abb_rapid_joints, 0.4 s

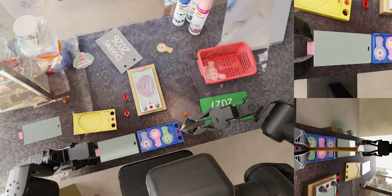R joints 46 -69 -23 -141 -36 11 50, 232 -113 76, 1 87 -50, 100 0 0, 6. L joints -124 114 -136 -151 9 38 -70, 231 249 24, 0 -42 -91, -100 0 0, 30. Camera 166 54 931, 25 -6 -97, -25 -97 0
T_ROB_R: MoveAbsJ [46.4,-69.0,-23.1,-141.1,-36.2,10.8,49.9], vmax, fine, tool0;
T_ROB_R: g_MoveTo 6.3;
T_ROB_L: MoveAbsJ [-123.9,113.6,-135.7,-151.3,9.4,38.1,-70.0], vmax, fine, tool0;
T_ROB_L: g_MoveTo 29.6;

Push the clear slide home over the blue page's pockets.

T_ROB_R: MoveAbsJ [43.1,-71.6,-16.0,-138.6,-35.2,7.3,47.3], vmax, fine, tool0;
T_ROB_R: g_MoveTo 0.0;
T_ROB_L: MoveAbsJ [-124.0,113.5,-135.8,-151.5,9.4,38.3,-69.9], vmax, fine, tool0;
T_ROB_L: g_MoveTo 15.4;
